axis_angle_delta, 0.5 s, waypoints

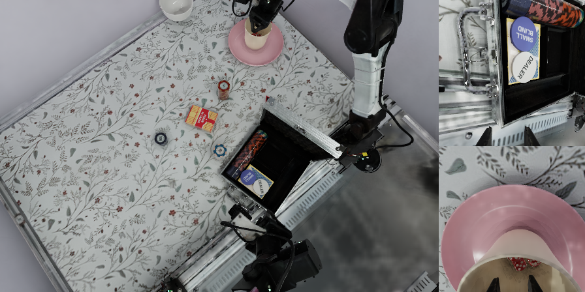R 467 -390 86, 15 15 -98, 30 -95 -10, 23. L 0 0 89, 36 -48 -80, 14 -82 55, 31. Camera 115 71 759, 17 -15 -97, -64 -76 0

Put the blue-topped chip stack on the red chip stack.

right position: -0.2 0.7 7.2; rotation: -0.51 -0.66 -0.55 0.2; gripper: 2.2
left position: 13.5 6.9 2.6; rotation: 0.30 -0.77 -0.57 27.0; gripper: 5.4
